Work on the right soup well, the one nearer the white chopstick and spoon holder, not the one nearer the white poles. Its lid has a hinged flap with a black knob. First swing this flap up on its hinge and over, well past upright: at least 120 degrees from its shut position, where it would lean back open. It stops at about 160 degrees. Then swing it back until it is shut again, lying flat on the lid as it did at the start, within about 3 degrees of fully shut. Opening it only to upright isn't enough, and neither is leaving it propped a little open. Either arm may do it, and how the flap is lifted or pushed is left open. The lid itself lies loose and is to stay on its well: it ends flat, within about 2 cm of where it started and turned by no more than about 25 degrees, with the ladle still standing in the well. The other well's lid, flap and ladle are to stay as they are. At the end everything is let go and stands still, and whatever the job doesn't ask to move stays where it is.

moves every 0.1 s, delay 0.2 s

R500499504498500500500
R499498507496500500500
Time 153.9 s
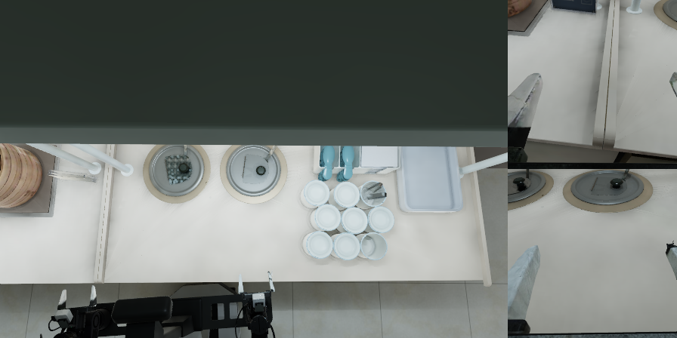C578 R501823216492515599600506508101 L335823201489516598599499511101

R498497519490500499500
R498495530486500499500
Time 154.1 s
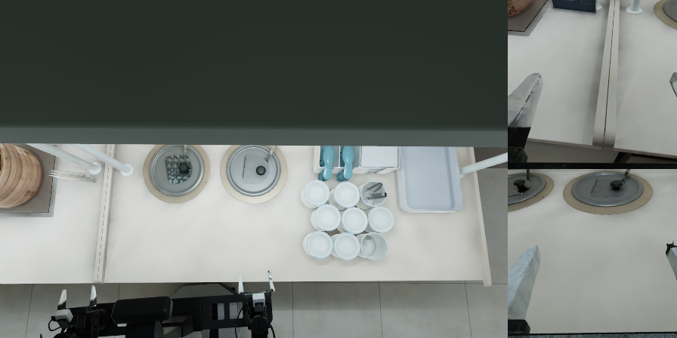C578 R501822217492515598600506507101 L335823201489516598599499511101

R495498541484499498492
R492503547482496498492
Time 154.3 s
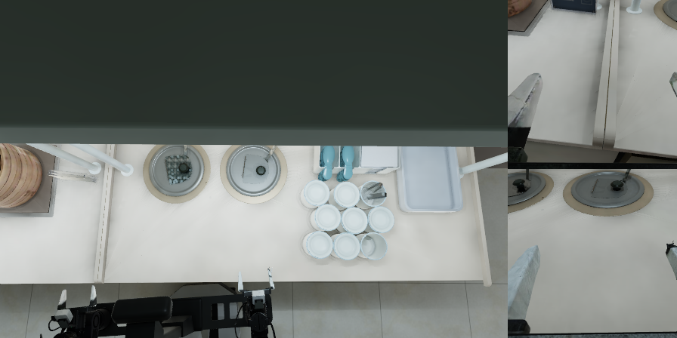C578 R500819221492519598600505507101 L335823201489516598599499511101

R489507555482493497489
R492510563483494496492
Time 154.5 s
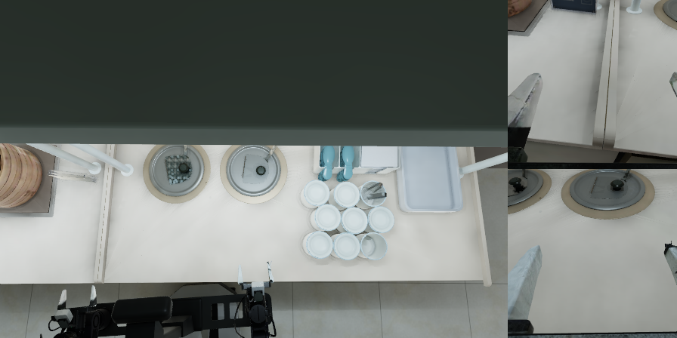C578 R499817226490524597600505509096 L335823201489516598599499511101

R492516572484492496488
R491522579484489497491
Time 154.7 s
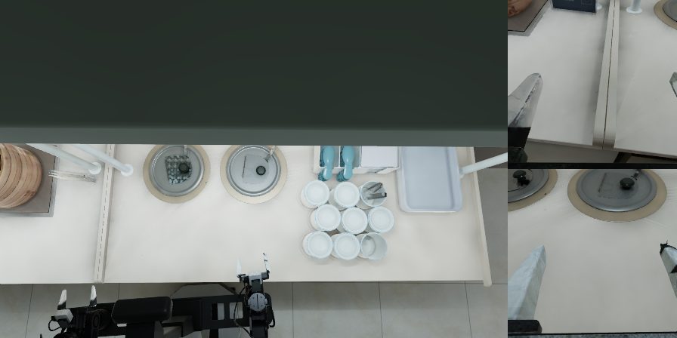C578 R497816236486531594599503514088 L335823201489516598599499511101

R494529585486486497488
R498536590487485498492
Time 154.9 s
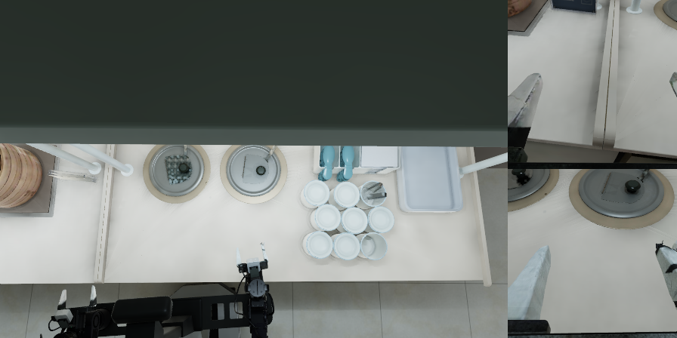C578 R495816246482536592598501519080 L335823201489516598599499511101

R505544593489485499490
R511551594491484499494
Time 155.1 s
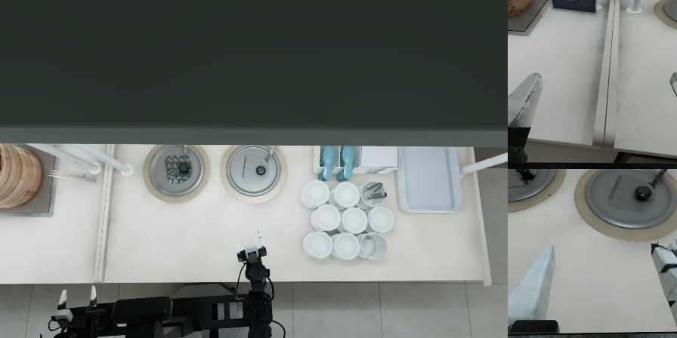C578 R493817257475539589596500527073 L335823201489516598599499511101

R519558593493484500493
R525564591495484501495
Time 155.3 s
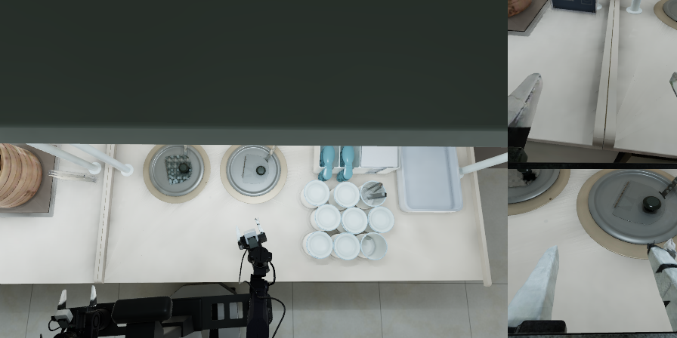C578 R492819268468541586594499535068 L335823201489516598599499511101

R532569588496486501500
R537574584497487501500
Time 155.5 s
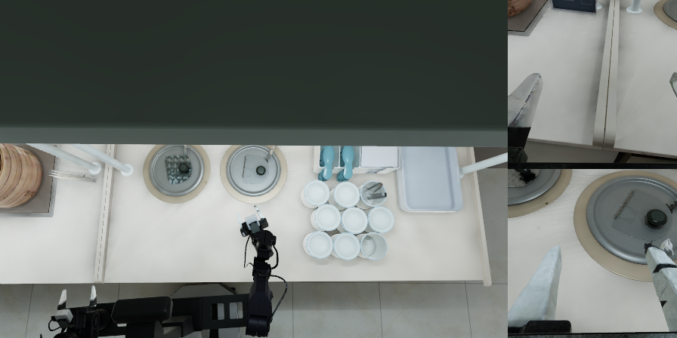C578 R493824281461541582590498544064 L335823201489516598599499511101

R539573577498490502500
R539572569498492502500
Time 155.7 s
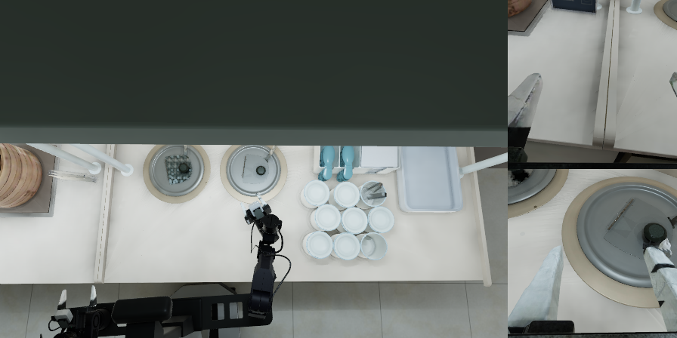C578 R495828290456541580587498549064 L335823201489516598599499511101

R534562555497495502500
R527552542496498502500
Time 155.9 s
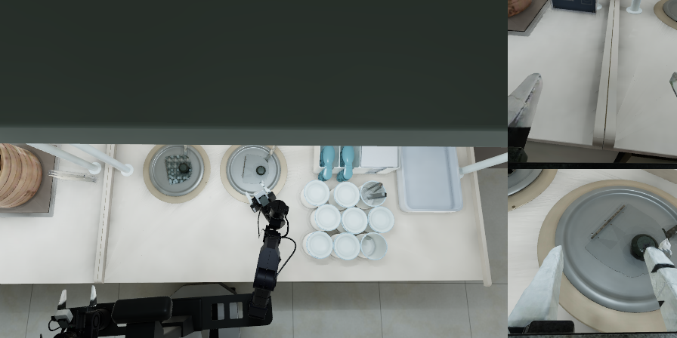C578 R501837305450538577583496556064 L335823201489516598599499511101

R517536523496500502500
R509521511497501501500
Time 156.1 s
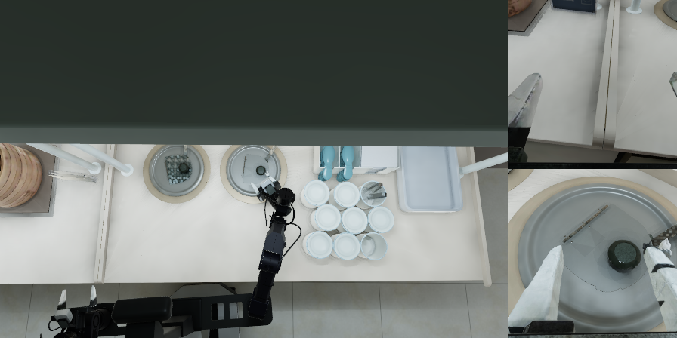C578 R506845314448539576582497558064 L335823201489516598599499511101

R505509504
R503505501
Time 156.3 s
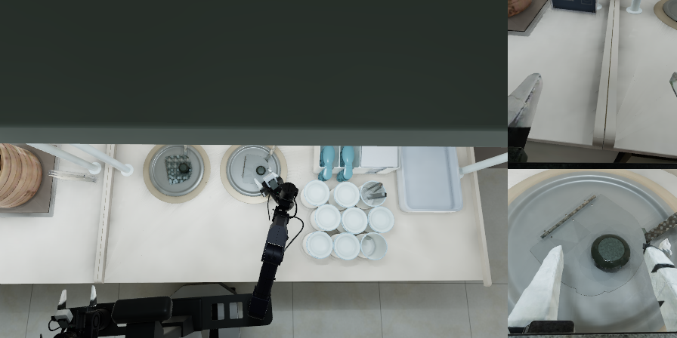C578 R508849317448540575582498558064 L335823201489516598599499511101

R502504500
R502503500
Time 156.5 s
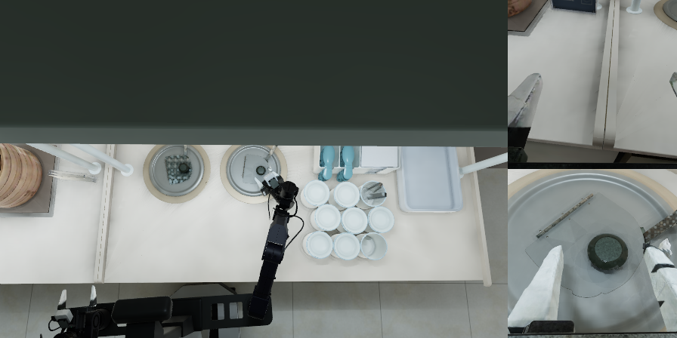C578 R508849317448539575582498558064 L335823201489516598599499511101

R502503499
R502504499
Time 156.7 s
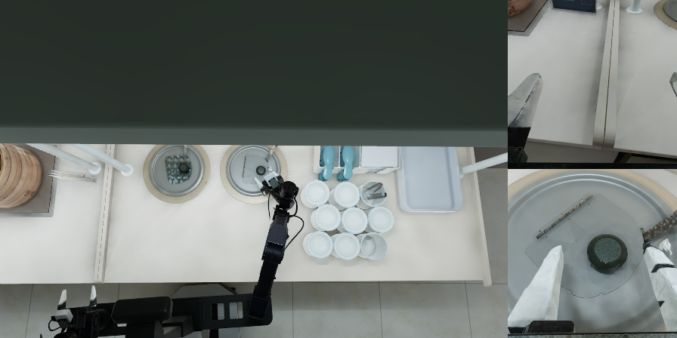C578 R508849318448539576582498558064 L335823201489516598599499511101

R502504499
R502504499
R502504499
R502504499
R502503499
R502502499
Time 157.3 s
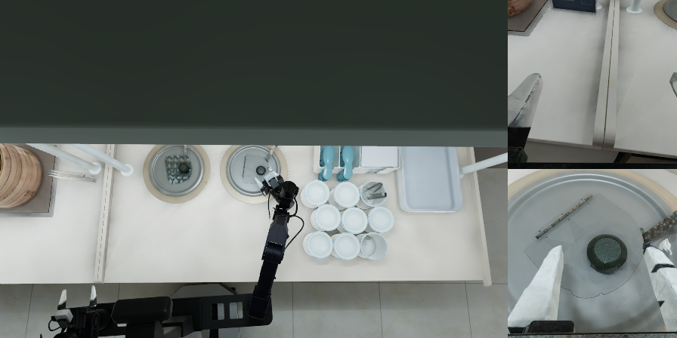C578 R508849317448540575582498558064 L335823201489516598599499511101

hold
hold
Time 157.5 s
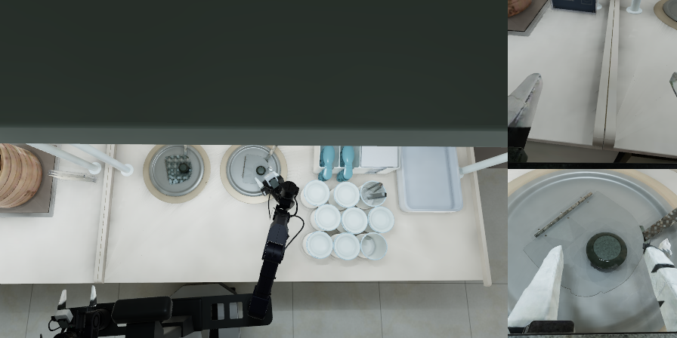C578 R508850317448540575582498558064 L335823201489516598599499511101

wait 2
R498509504499499500500
R497515508499498500500
R495519509499497501500
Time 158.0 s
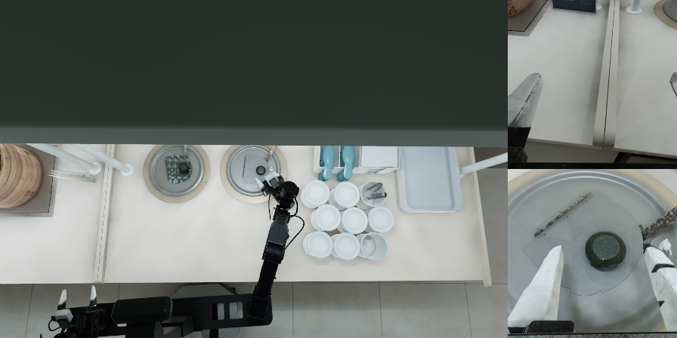C578 R509850318448540575582498557064 L335823201489516598599499511101

R496514505
R494512504
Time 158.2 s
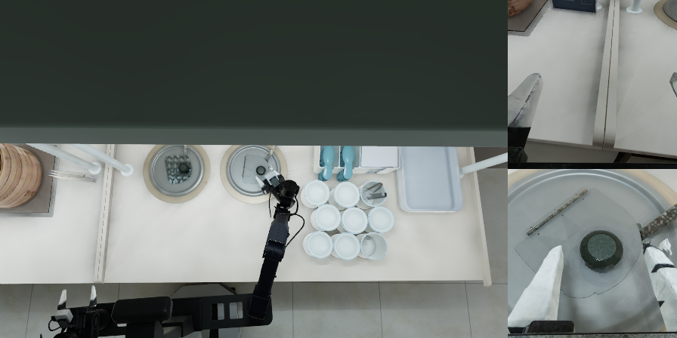C578 R509852319448540575582498558064 L335823201489516598599499511101

R493509505
R492508506
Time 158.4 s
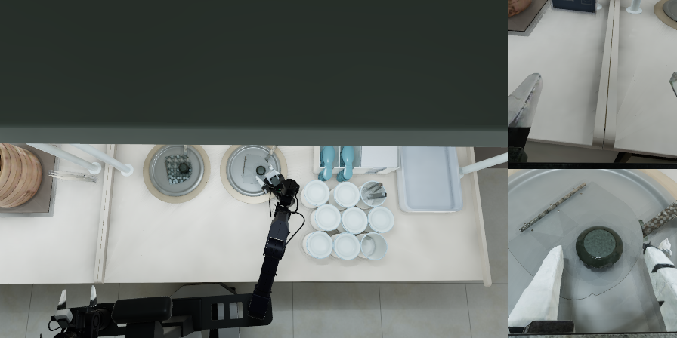C578 R509855320447541574581499558064 L335823201489516598599499511101

R493507505
R493507505
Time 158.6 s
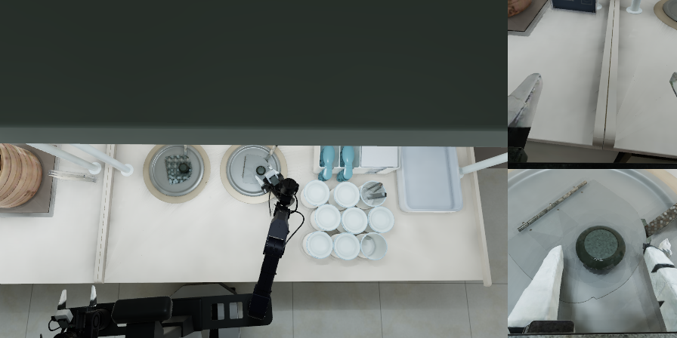C578 R508857321446540574581500559064 L335823201489516598599499511101

R493507505
R493507505
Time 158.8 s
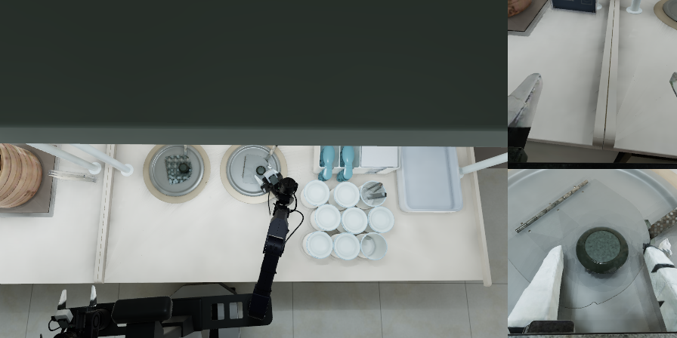C578 R507858322446540574581500559064 L335823201489516598599499511101

R495504504
R496502502
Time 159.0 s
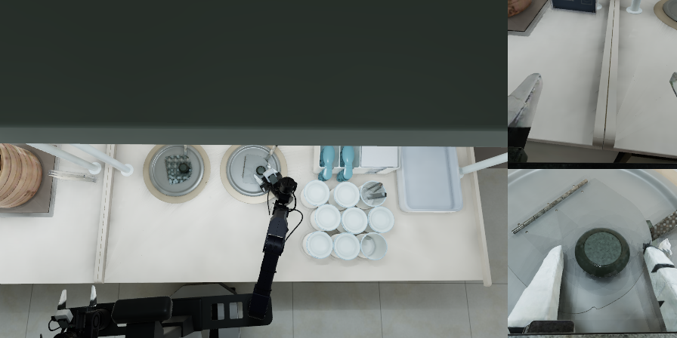C578 R507859323446540574581500559064 L335823201489516598599499511101

R497500501
R497500501
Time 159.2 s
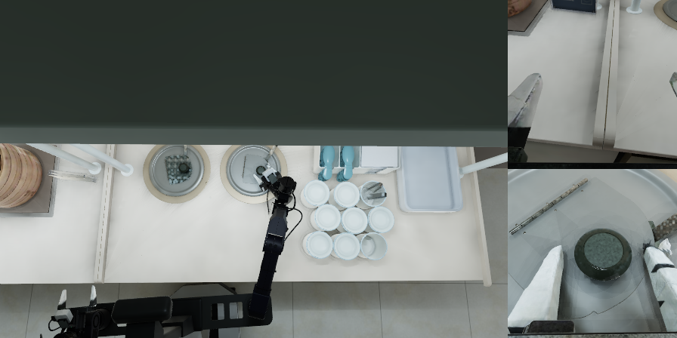C578 R506859323446540574581500559064 L335823201489516598599499511101

R497500500
R497500500
R497500501
R497499501
R497500501
R497500501
R497500500
R497500500
R497499501
R497499501
R494498501
R492497502
R492498502
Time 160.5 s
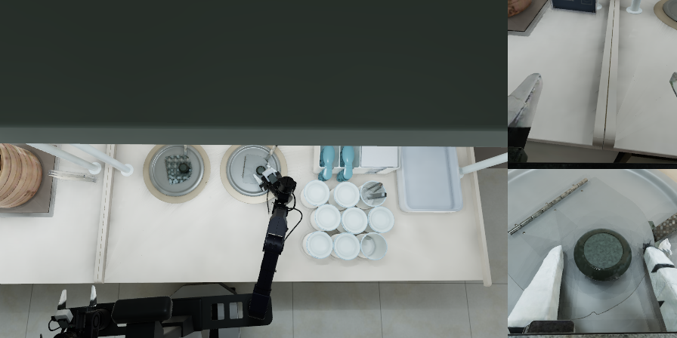C578 R506860323446540574581500559064 L335823201489516598599499511101

R494498501
R496499501
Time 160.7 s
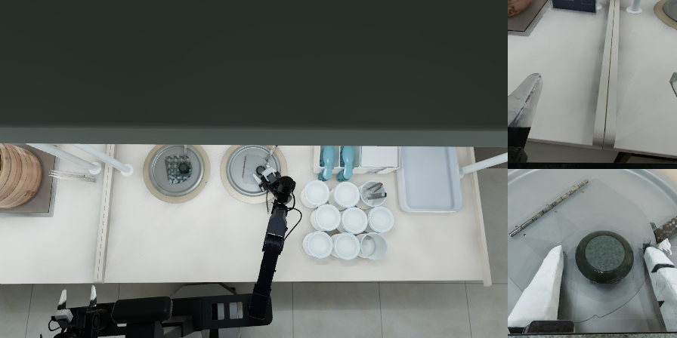C578 R505860323446540574581500559064 L335823201489516598599499511101

R497499501
R497499501
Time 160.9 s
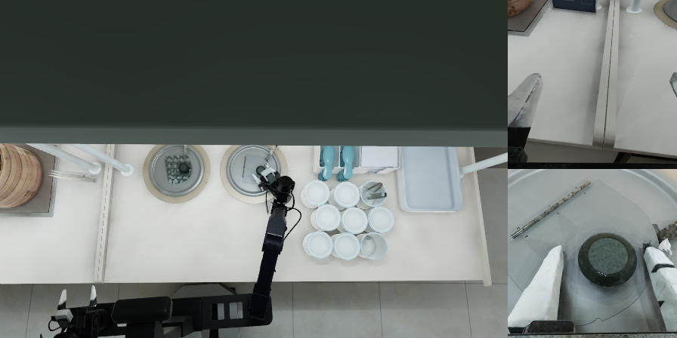C578 R505859324446540574581500559064 L335823201489516598599499511101

R497498501
R497498501
R498499500
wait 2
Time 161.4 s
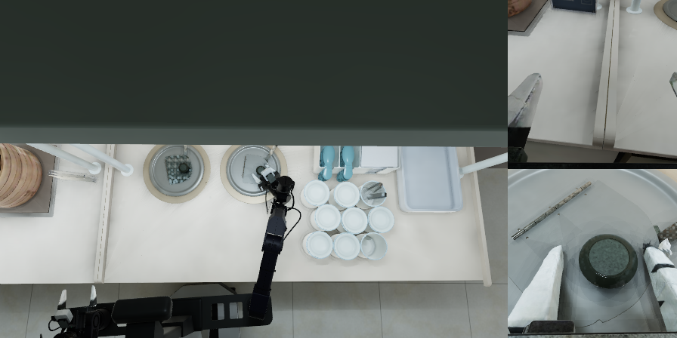C578 R504859324446540574580500560064 L335823201489516598599499511101

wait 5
R499499500501500500494
R500499500500500500494
R500500500500500500488
R500500500500500499488
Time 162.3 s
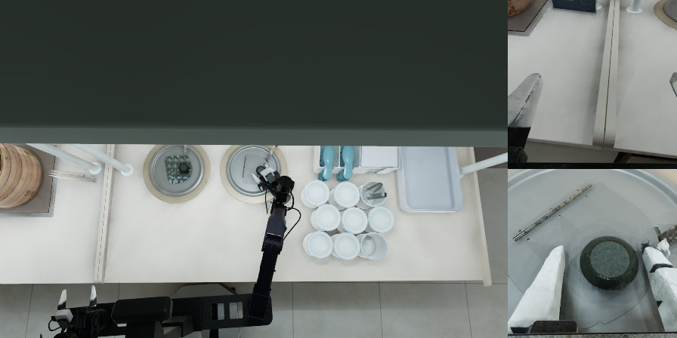C578 R504859324446540574580500560059 L335823201489516598599499511101

R500500500500500499488
R500500500500500500488
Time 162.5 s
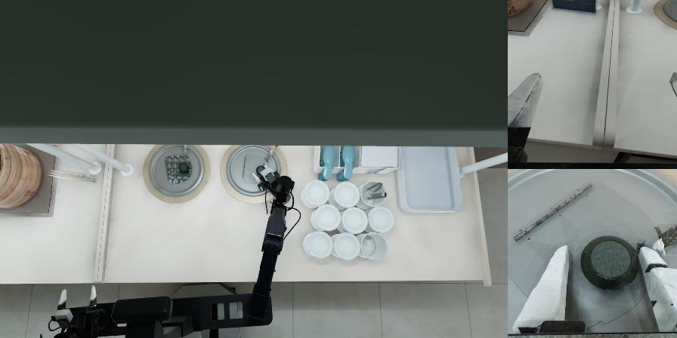C578 R504859324446540574581500559049 L335823201489516598599499511101

R499500500500499500488
R499500500500499500488
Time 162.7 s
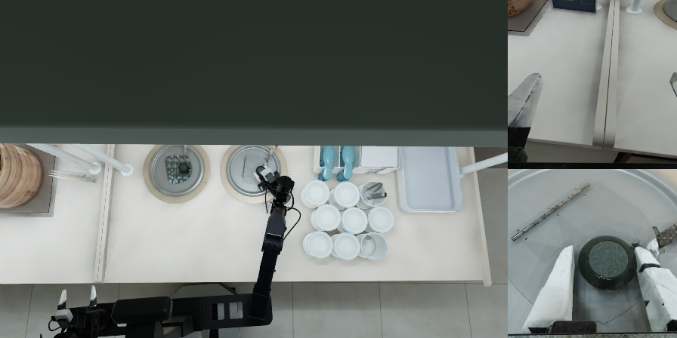C578 R505859324447541574581499559044 L335823201489516598599499511101

R499500499500499501494
R499500499500499501494
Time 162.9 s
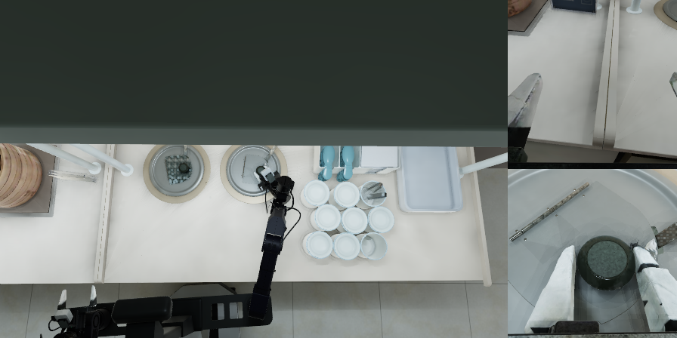C578 R505859324447541574581499559044 L335823201489516598599499511101

R499496499499499493494
R499491499498499485504
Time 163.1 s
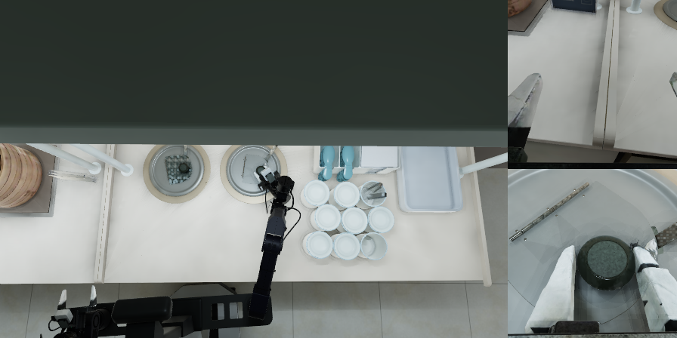C578 R505859324447541574581499559044 L335823201489516598599499511101

R497485500498500480500
R496482501498500480500
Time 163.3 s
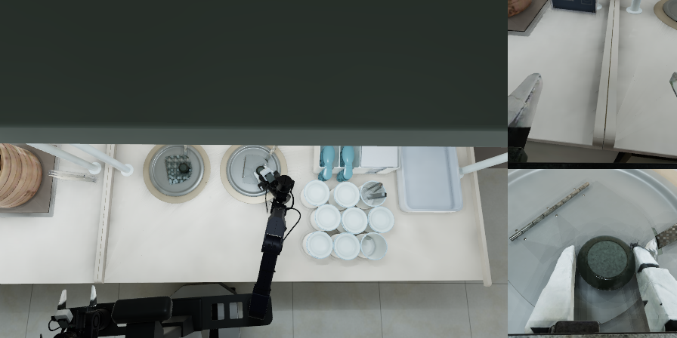C578 R505858324450546573580492559044 L335823201489516598599499511101

R494481502498500481500
R493481501497499481500
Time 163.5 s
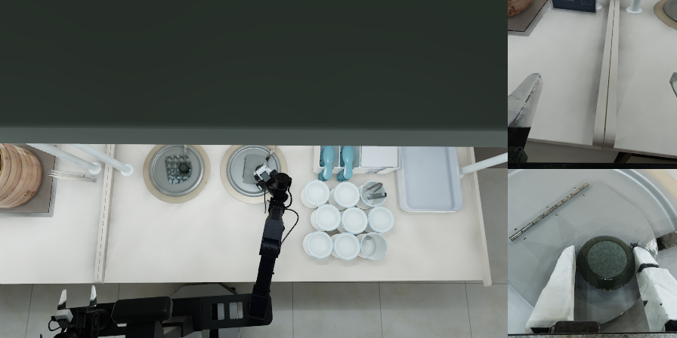C578 R504855324458554573578481559044 L335823201489516598599499511101

R492481501498499481500
R491481502498500481500
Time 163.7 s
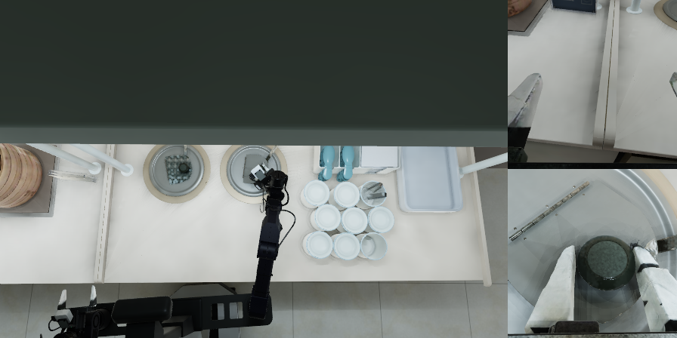C578 R504853324466562571575472560044 L335823201489516598599499511101

R489482502498499482500
R487483503499499482500
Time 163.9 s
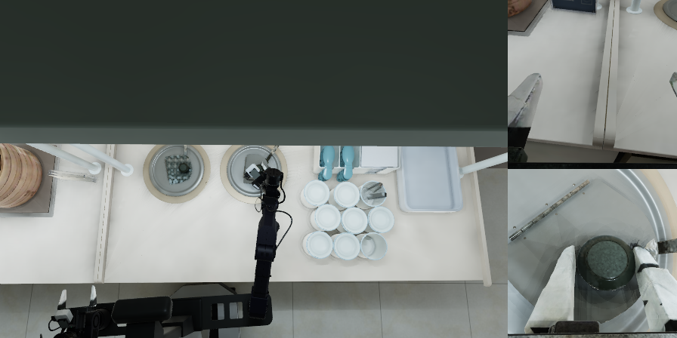C578 R503851324476568569571463560044 L335823201489516598599499511101

R485484503499499482500
R484484503499498482500
